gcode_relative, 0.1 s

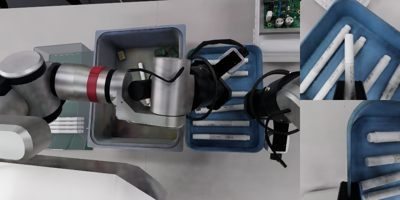R 220 -271 154, -1 23 -97, -4 97 23, 2. L 274 -162 168, 27 -30 -91, -76 -65 -1, 12. Camera 134 -186 856, 13 26 -96, 7 -96 -26

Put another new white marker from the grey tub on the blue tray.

T1 G91 G1 X0.0 Y0.0 Z0.0 A0.0 B0.0 C0.0 S0.0
T2 G91 G1 X0.6 Y0.1 Z2.1 A0.0 B0.0 C0.0 S27.1
